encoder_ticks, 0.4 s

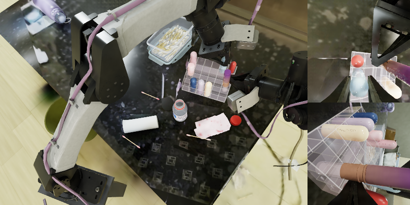R joints 18 117 48 38 -42 -110, 395 -64 67, 40 83 -39, 19 34 92, 0. L joints -32 145 139 -70 24 56, 427 -34 112, -1 -47 -88, -100 2 0, 20. Camera 52 -1 554, 39 26 -88, 28 -95 -15
2255,3376,2591,2476,1571,792,0,1688,3694,3633,1255,2322,2689,20

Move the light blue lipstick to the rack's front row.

2252,3387,2580,2434,1592,798,0,1683,3650,3614,1264,2304,2688,7
